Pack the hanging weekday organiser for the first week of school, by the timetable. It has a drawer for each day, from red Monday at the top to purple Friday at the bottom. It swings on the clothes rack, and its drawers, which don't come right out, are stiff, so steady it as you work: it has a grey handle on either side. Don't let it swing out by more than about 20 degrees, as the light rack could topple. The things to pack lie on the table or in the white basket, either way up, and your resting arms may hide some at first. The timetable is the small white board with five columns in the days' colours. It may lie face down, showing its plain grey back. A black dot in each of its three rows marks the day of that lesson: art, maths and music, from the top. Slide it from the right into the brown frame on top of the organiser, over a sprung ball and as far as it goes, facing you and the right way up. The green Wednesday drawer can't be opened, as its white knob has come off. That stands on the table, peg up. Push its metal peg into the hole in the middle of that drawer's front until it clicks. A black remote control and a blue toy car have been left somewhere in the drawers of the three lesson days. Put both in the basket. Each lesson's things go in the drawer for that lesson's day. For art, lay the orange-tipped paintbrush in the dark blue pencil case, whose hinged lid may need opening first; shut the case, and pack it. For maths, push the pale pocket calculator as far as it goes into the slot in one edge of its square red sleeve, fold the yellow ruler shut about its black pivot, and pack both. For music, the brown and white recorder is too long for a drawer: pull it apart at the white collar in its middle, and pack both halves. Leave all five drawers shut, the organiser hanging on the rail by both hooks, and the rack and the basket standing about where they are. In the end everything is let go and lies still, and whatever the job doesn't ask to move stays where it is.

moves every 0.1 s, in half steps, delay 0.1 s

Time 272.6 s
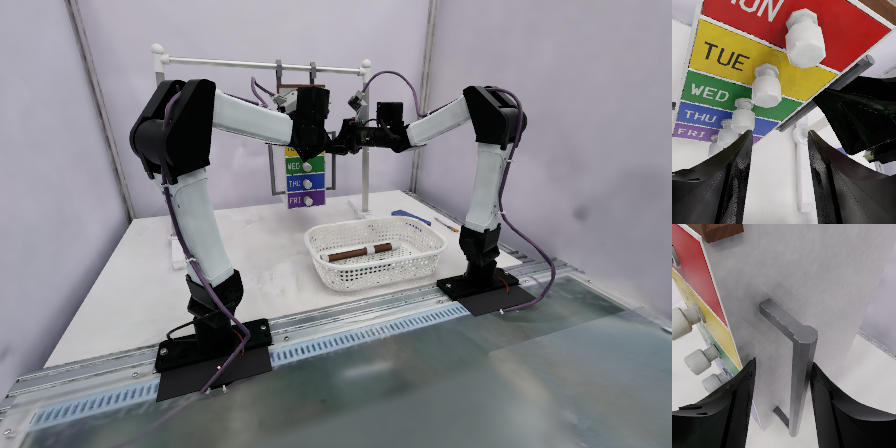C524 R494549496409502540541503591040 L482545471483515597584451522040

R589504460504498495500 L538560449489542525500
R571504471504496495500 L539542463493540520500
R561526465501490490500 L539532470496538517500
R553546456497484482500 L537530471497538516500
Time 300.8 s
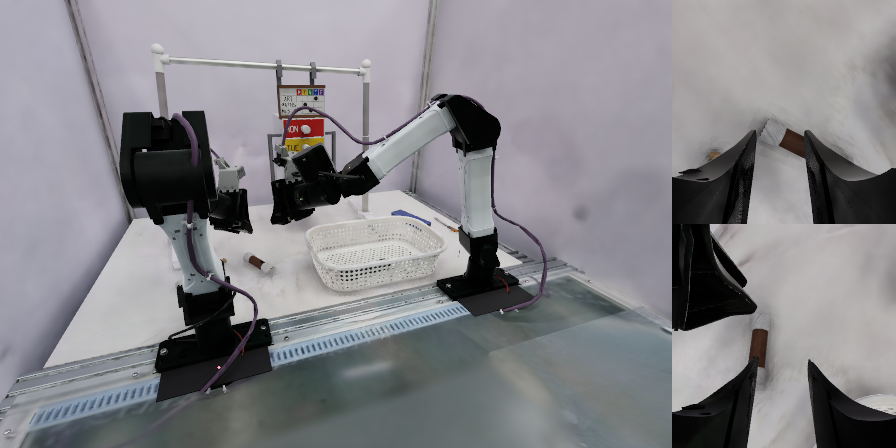C524 R464581436428535559564501577037 L440590443530553580595486473038

R542472546506492508500 L521458544518462489500
R532458546507490516500 L512452547519458487500
R528458545509488518500 L511448549520456486500
R543470557510486516500 L526442556523454483500
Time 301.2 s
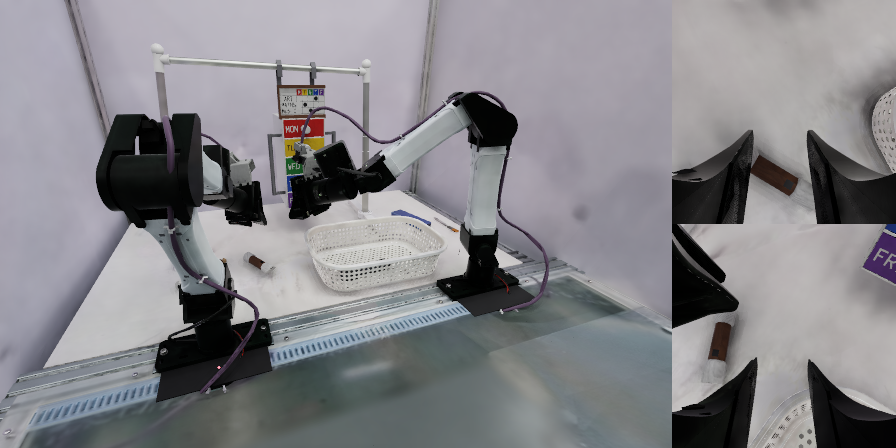C524 R473580444427534559562499578037 L448587447525548584597481482039

R531472547508490515500 L515446550522462487500
R528464547509488518500 L512440554523458485500
R526462543509486518500 L511432562526454485500
R540468552511484518500 L526420569528452482500
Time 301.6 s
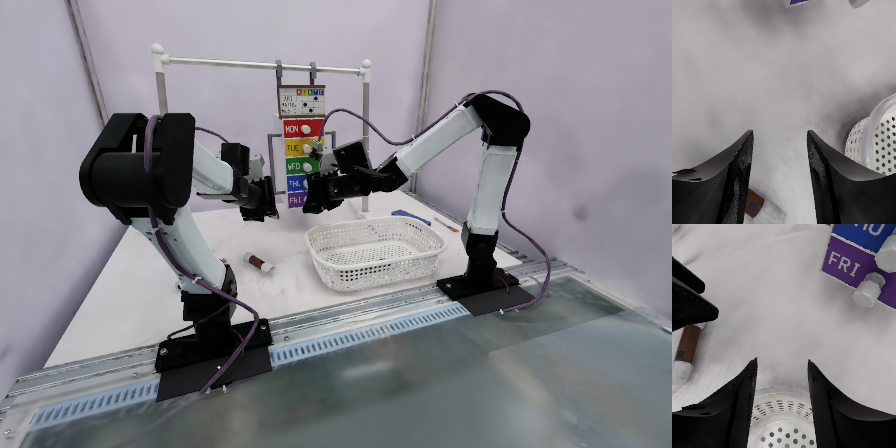C524 R480580453425531558561500579037 L455584451519545587597476492039

R531466547510488516500 L518422560529460485500
R531464544511486518500 L509420560530456483500
R528464542511484518500 L511420562530454481500
R540468552511482518500 L524416568532452477500
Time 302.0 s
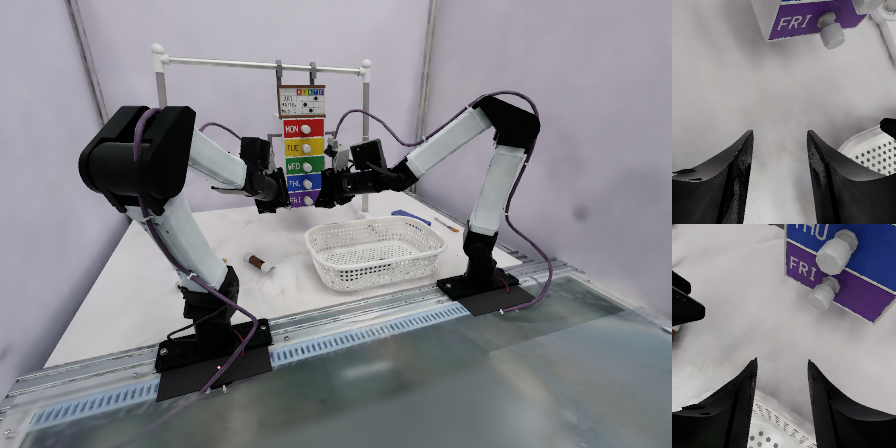C524 R488579462422527557559501580037 L462579457511540591596472500039

R531468544511486515500 L519424555530460481500
R525460542513484516500 L512420554531458479500
R522456539514480517500 L513418556529456478500
R533456551516480519500 L526410562532454475500
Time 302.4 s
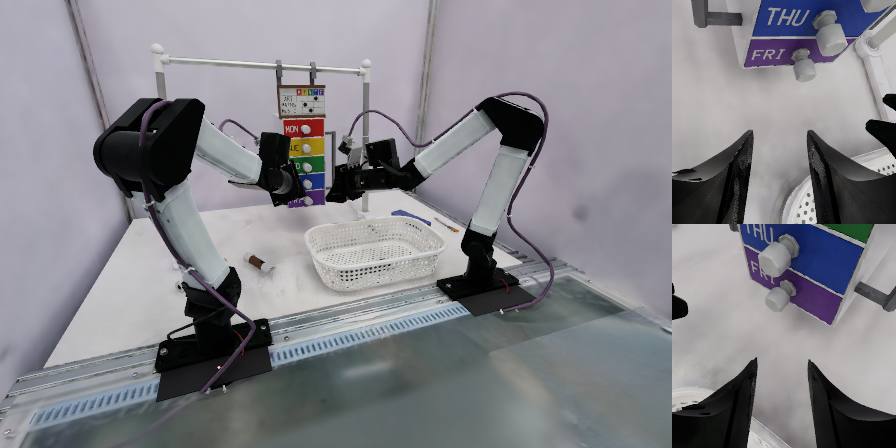C524 R495578471420523556558502582037 L470574463503534594594467509039

R528460545514484517500 L521422549528462479500
R516450540515482516500 L515424547529458478500
R506440539517478517500 L512424547528456476500
R505432549519478518500 L521420552529454475500
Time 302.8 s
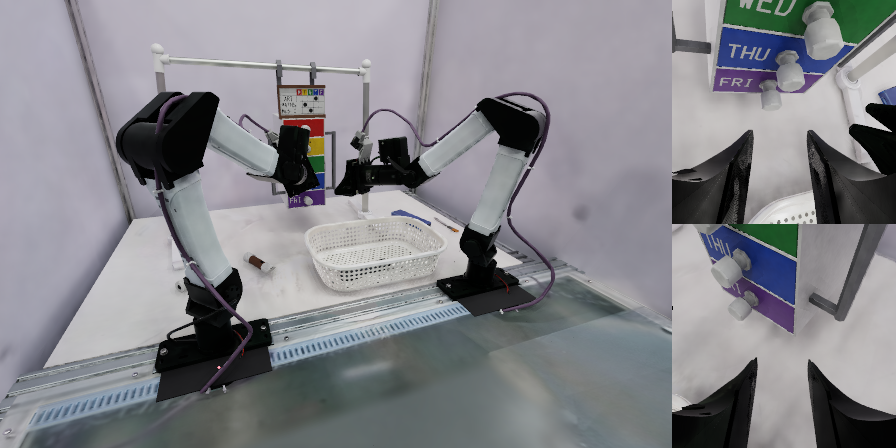C524 R501576480418518554556503583037 L477568469495527596590460516039

R503434549517484517500 L520428541527462478500
R489430543518482516500 L496444526523468483500
R483438533517482514500 L477456515519472484500
R484442534517484511500 L473462511516476487500
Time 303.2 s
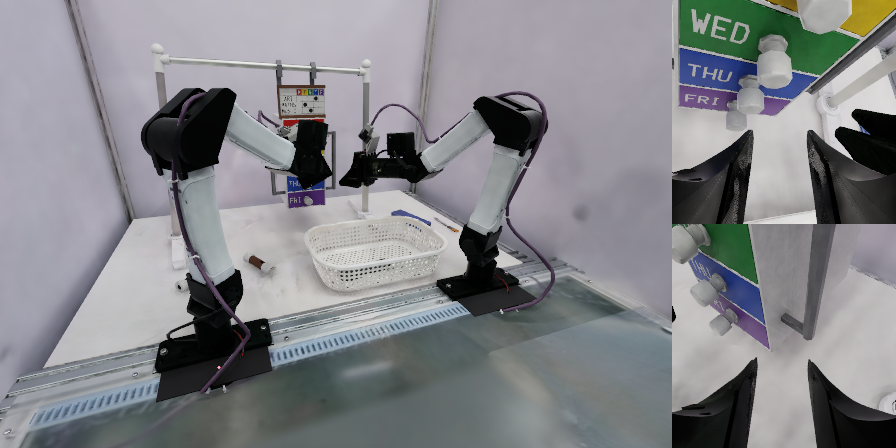C524 R504570488415511552552503585037 L483564473489523597587455520039

R490448536517488511500 L478462510515480489500
R490452531515488510500 L481464510515482489500
R488456524514490509500 L481464510513484490500
R489458522514490509500 L484468510512486492500
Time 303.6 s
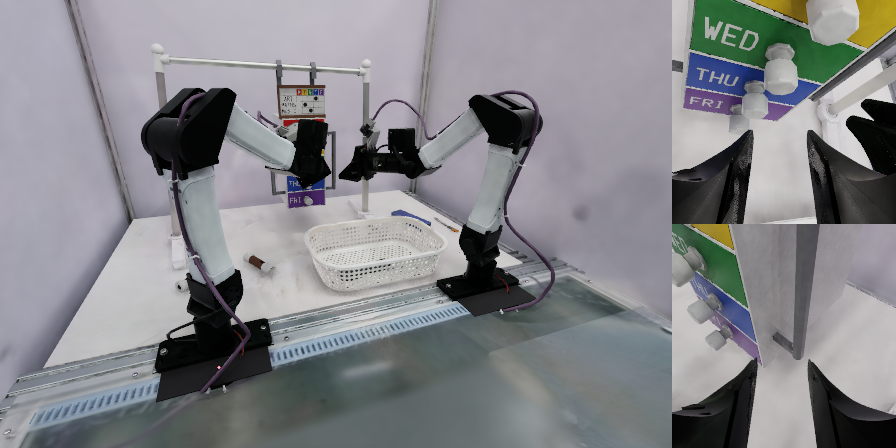C524 R504566492414508550550503587037 L482563474486521597585452523039

R490458521514492509500 L486476507510488495500
R491460523512492508500 L489486504505492497500
R492462525512494508500 L494496500
R492464519511494509500 L498504499
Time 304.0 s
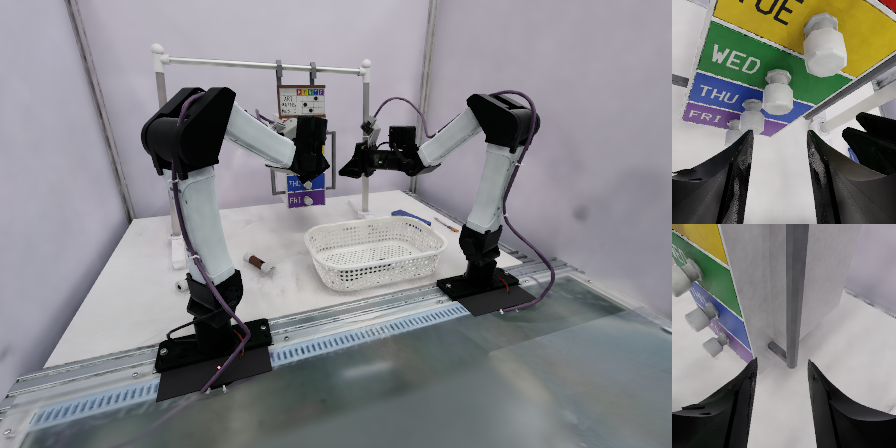C524 R504564494413506548548502587037 L480559475481517597582449525039

R491472514509494508500 L500504500
R491474511508494506500 L501504498
R491476511509496505500 L501504498
R491476511509496505500 L501504498
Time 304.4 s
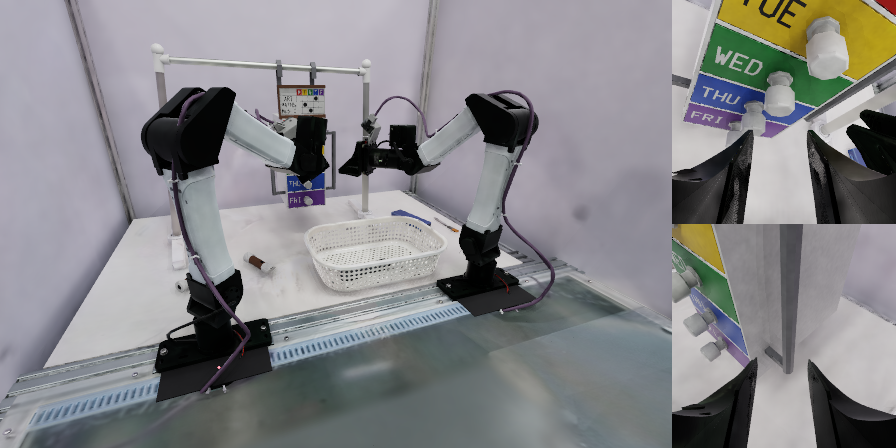C524 R504563495412505547548501588037 L480559475481517597582449525039

R491476511509496505500 L501504498
R494478510506498505500 L501504498
R498484506505498504500 L501504498
R499490502 L501504498
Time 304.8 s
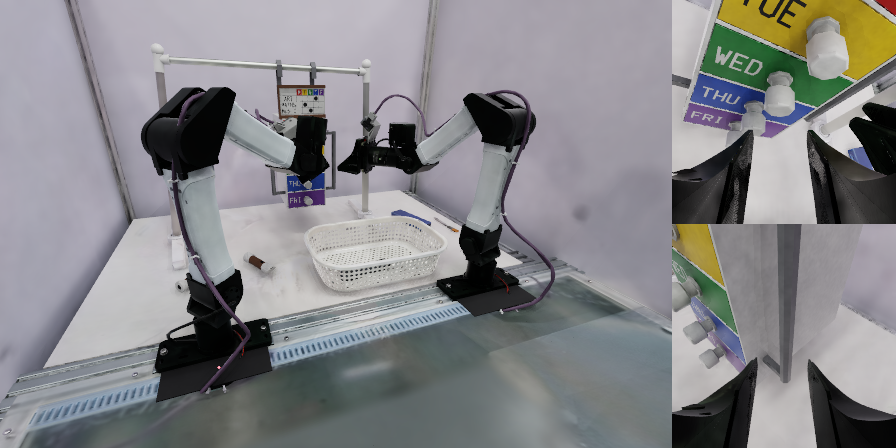C524 R503561496411501547547500589037 L480559475481517597582449525039

L501504498
L501504498
L501504498
R500504500 L501504498
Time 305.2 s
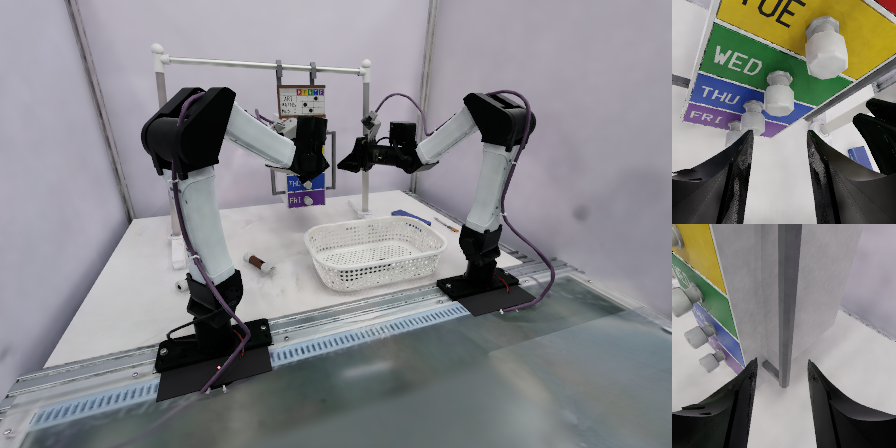C524 R503560496411500546546499589037 L480559475481517597582449525039

hold
hold
hold
hold
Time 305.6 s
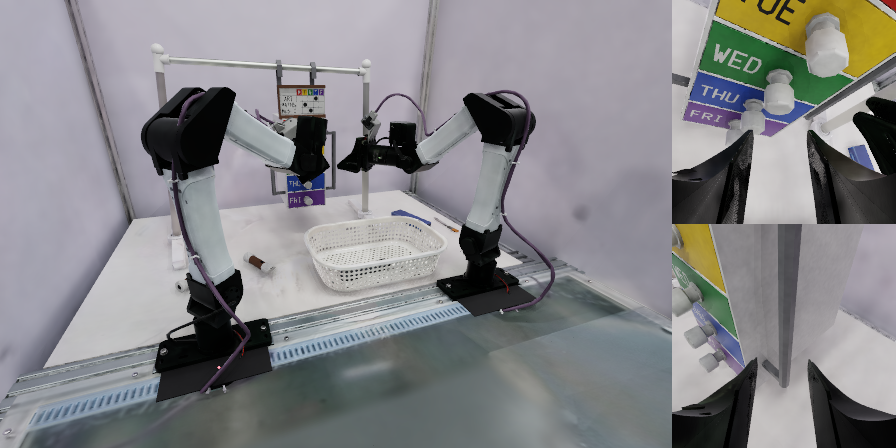C524 R503560496411501546546499589037 L480559475481517597582449525039

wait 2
R488498508 L497496510
R479496516499500502500 L492494519
R478496513 L492492519
R478500510 L492494525
R479498506 L495498525
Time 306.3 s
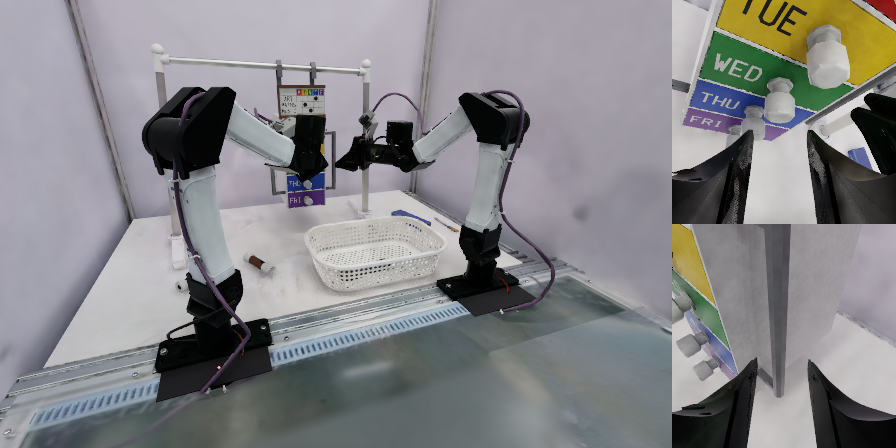C524 R501560499411501546546500589037 L479558476481517597582448525039

R475494508 L495500525
R478496505 L493500520
R479500500 L494498519
R479502500 L496496520
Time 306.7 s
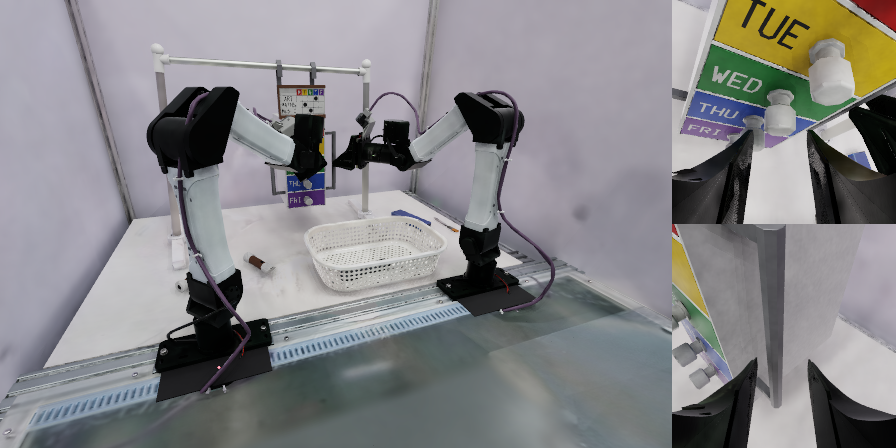C524 R499559500411500545545499589037 L478559479481518597582448525039

R476500503 L495496522
R475502505 L493500523
R480504502 L494500516
R487504500 L497498513
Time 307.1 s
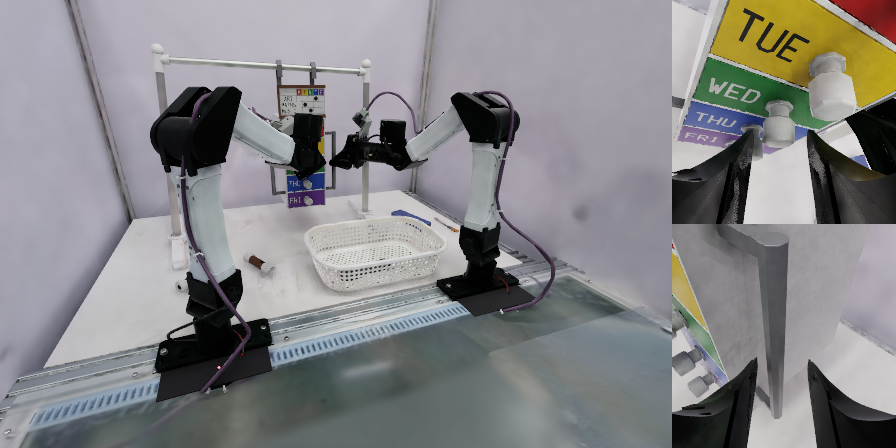C524 R496559502411499545545499589037 L478559481481518597582448525039

R493504496 L498496509
R493502496 L499496507
R493504496 L499496507
R493504496 L496498507
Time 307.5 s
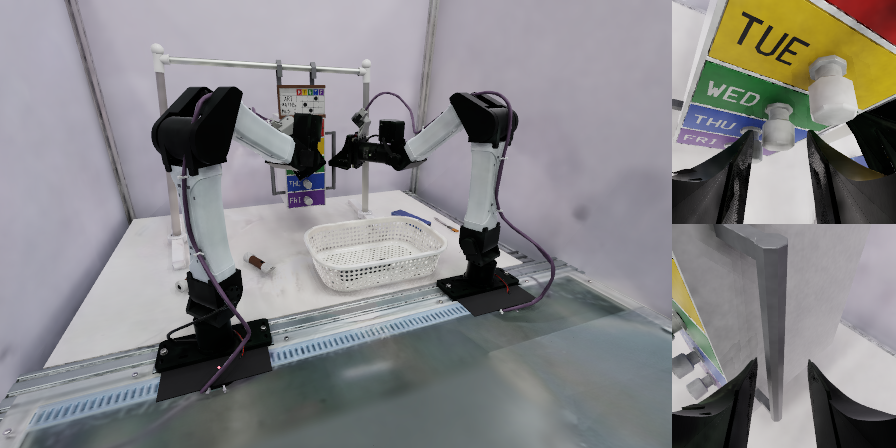C524 R496559502411499545545499589037 L478559482482518597582448525039

R493504496 L498498506
R497504497 L497498503
R498504499
R500506500
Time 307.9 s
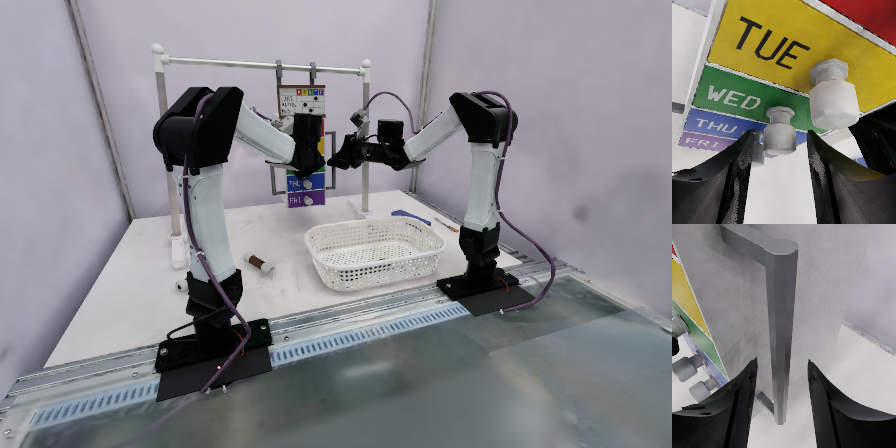C524 R495559501411499546546500589037 L478559482481518597583450525039

R500504500
hold
hold
hold
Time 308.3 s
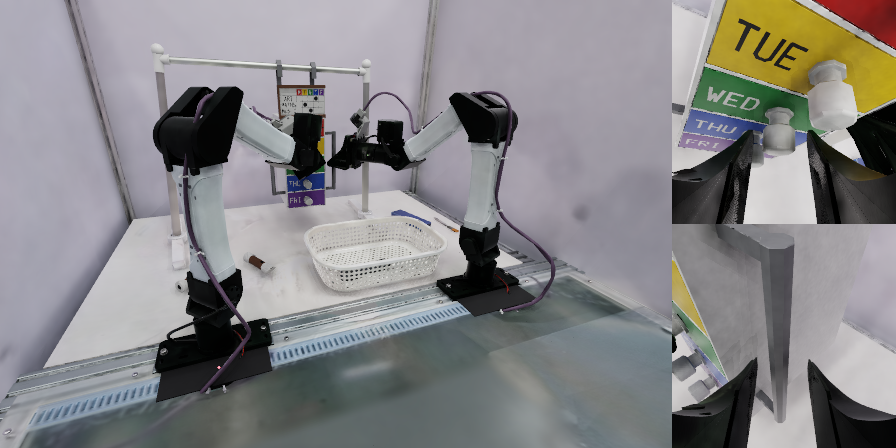C524 R495559501411500546546500589037 L478559482481518597583450525039

hold
hold
R500500500499498502463 L500498500500500500461
R500500500499498502463 L500498500500500500461
R500500500499498502476 L500498500501500498473
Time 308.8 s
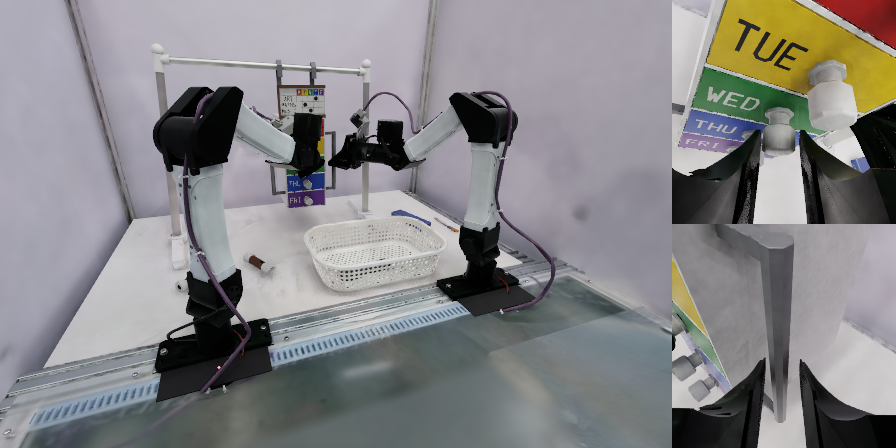C524 R495559501411500546546500589012 L478559482481518597583450525023

R502500501500500500488 L500500500500500500478
R502500501500500500488 L500500500500500500478
R502500501500500500488 L500500500500500500478
L504500485
L509500474
L517502446
L521502423
L528504398
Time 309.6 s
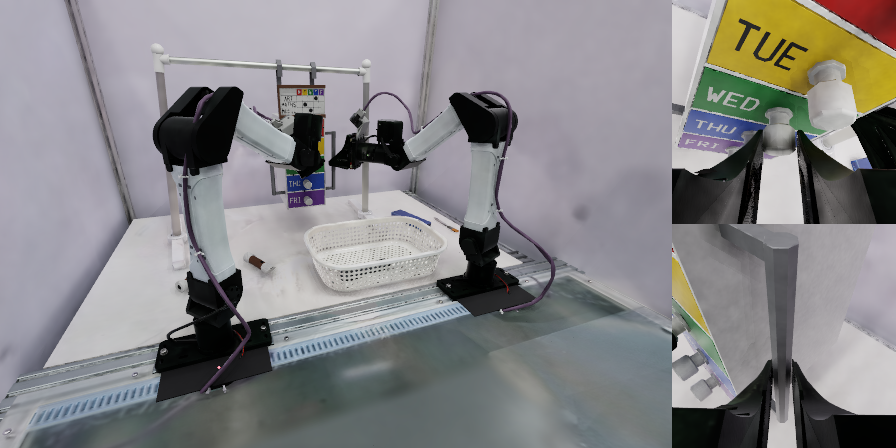C524 R494559500410500544544502590012 L478558480480517597582449526023

R505500507 L536508389
R504500508504504498490 L536508389
R504500508504504498490 L535508391
R505500507 L533508389
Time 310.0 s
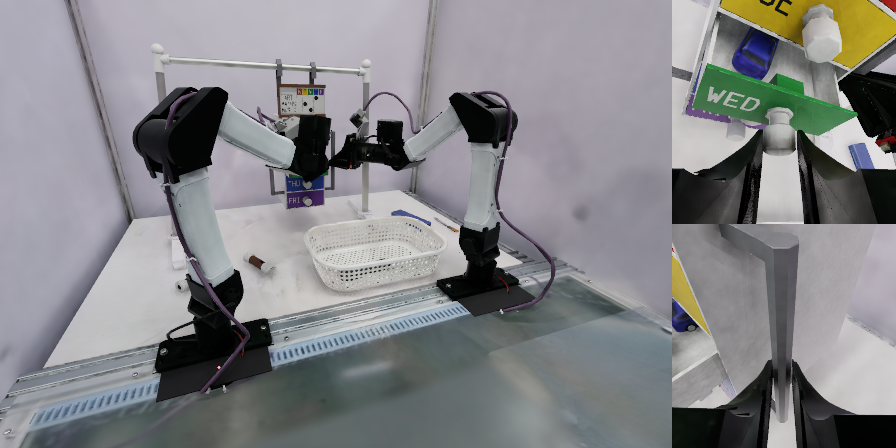C524 R494559500410500544544503590012 L482558467479516596582450526023

R503500505 L533510389
R503500505 L532510391
R503500505 L530510400
R503500505 L520510420
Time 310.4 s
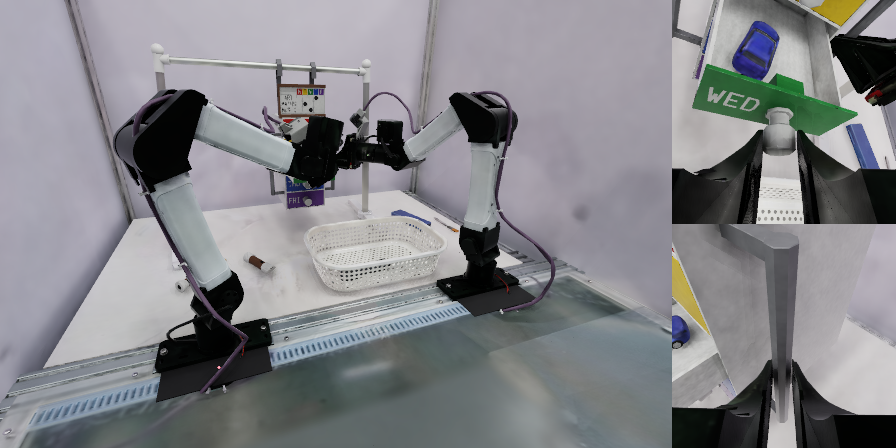C524 R494559500410500544544502590012 L487558453479516596583451526023

R503500505 L517510430
R502500504 L515510439497504495490
R502500504 L516510440497504497490
R502500504 L513510451497504497490
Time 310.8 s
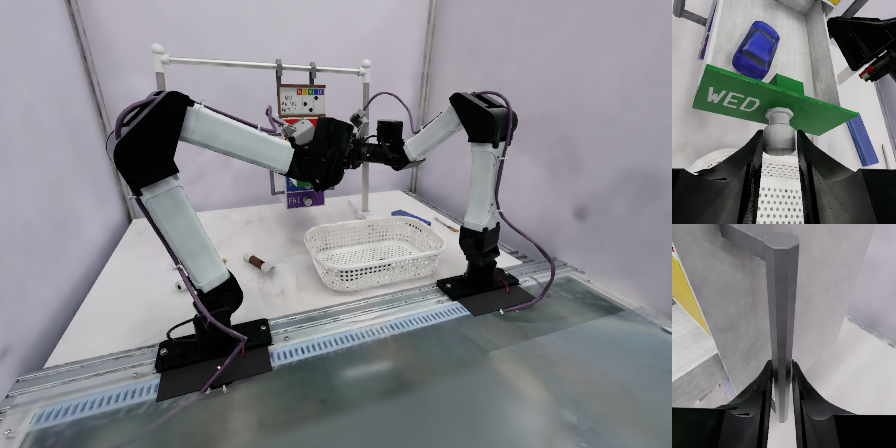C524 R494559500410500544544502590012 L489558446479516596582450527023

R503500505 L511510457
R503500505 L510510461
L509510458497504500490
L509510458496506502490
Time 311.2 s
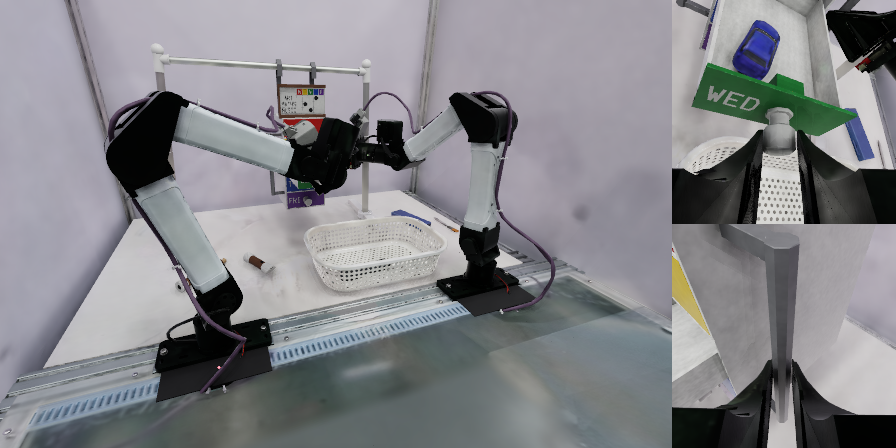C524 R494559500410500544544502590012 L490558443478516596582449527023

L508510462496506502490
L506508468496506502490
L505506475496506502490
L503506484497506503490
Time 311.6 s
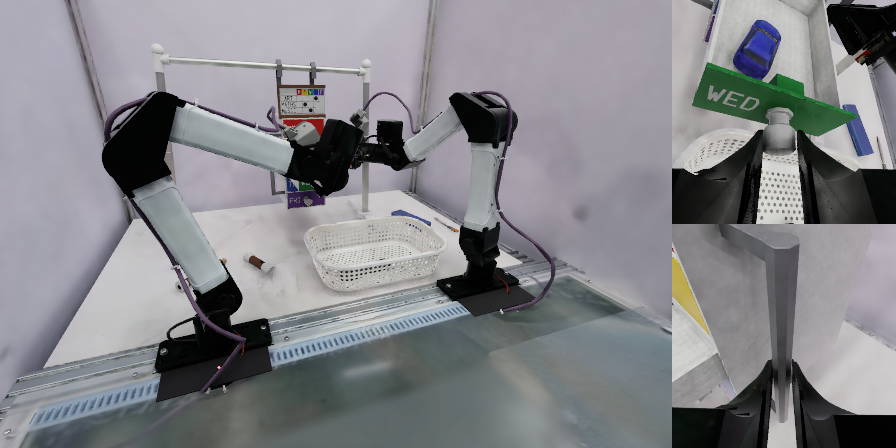C524 R495559501411500545545501589012 L491558441479517596581448527023

L501504490497506503490
L501504490497506503490
L501504490497506503490
L502504488499506502490
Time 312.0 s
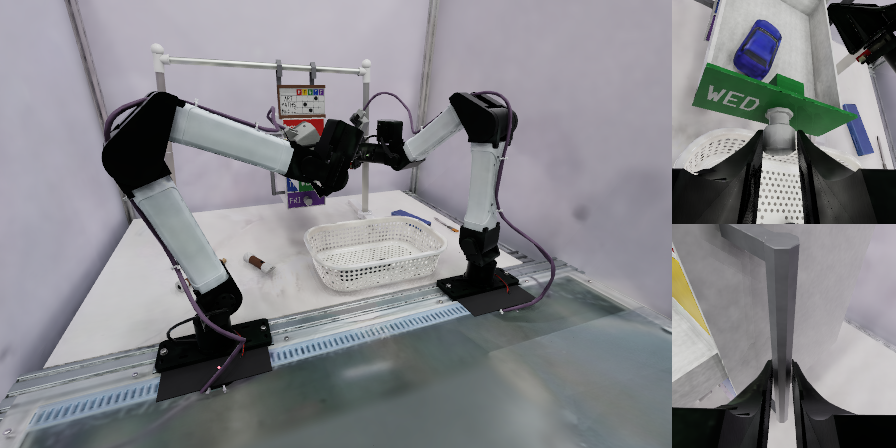C524 R495559501411500546546500589012 L491558441479517596582449527023

L502504488
L502504488
L502504488
L502504488
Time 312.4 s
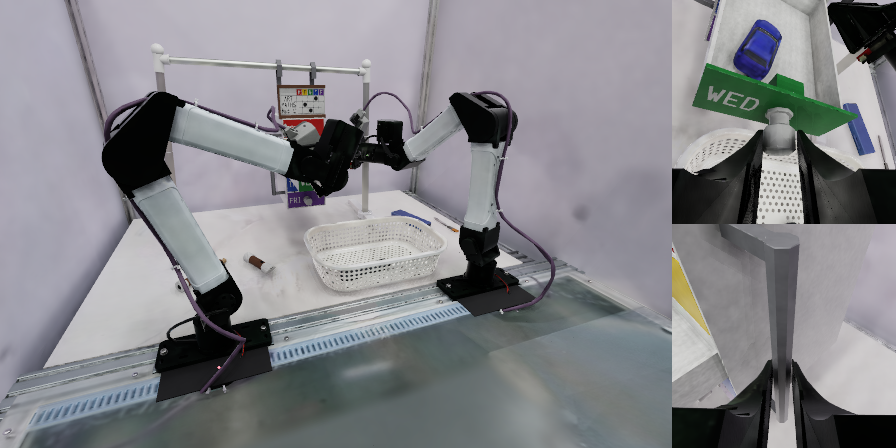C524 R495559501411500546546500589012 L491558441479517596582449527023

L502504488
L502504491
L502504494
L501504496
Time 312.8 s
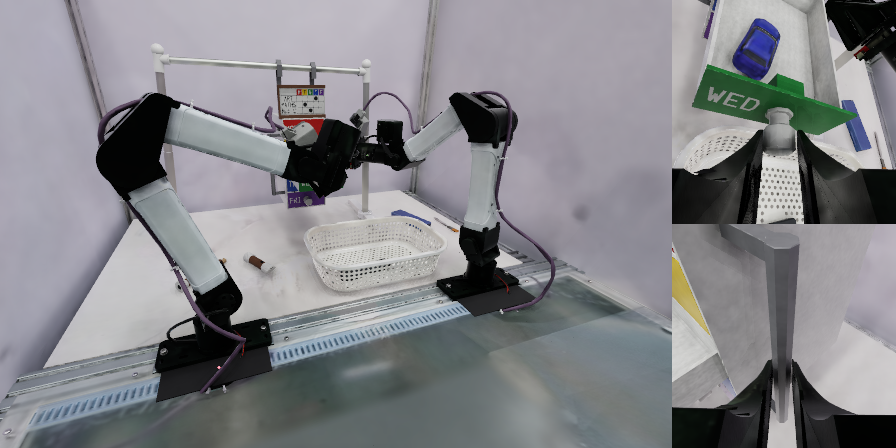C524 R495559501411500545545501589012 L491558440481517597582448525023

L501504496
L501504496
L501504496
L501504496
L501504496
L501504496
L501504496
L501504496
L501504496497500503517
L501504496497500503517
L501504496497500503517
R498500493 L490504505
R498500493 L487504510499494502500
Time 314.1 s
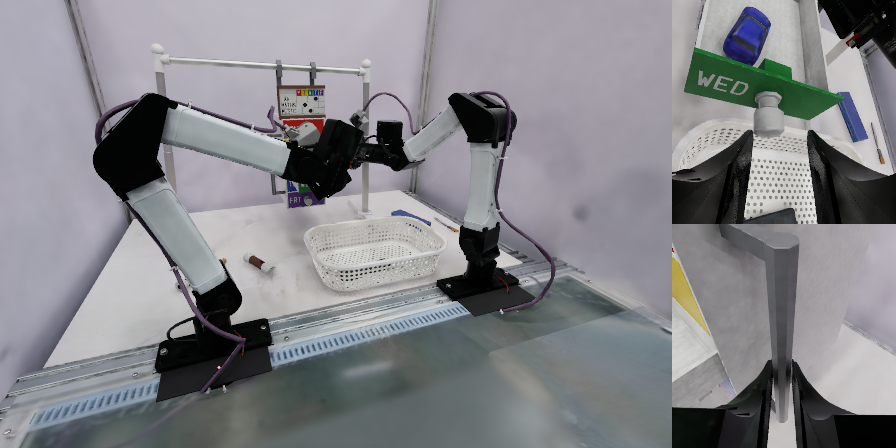C524 R495559502411500546546499589012 L493559438484518597583449523039

R498500493 L487502510500494500500
R498500493 L491500508
R498500493 L503494481
R500500494 L513488456499498502500
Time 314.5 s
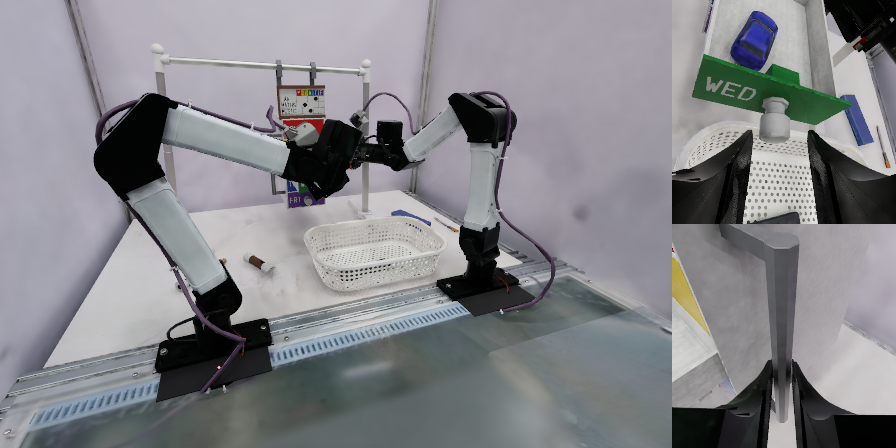C524 R495559502411500546546499589012 L491559439482518597583450525039

R500500494 L513440456487500512500
R500500494 L507392467476500522500
R500500494 L485390503467500533500
R500500494 L466428521458504543500
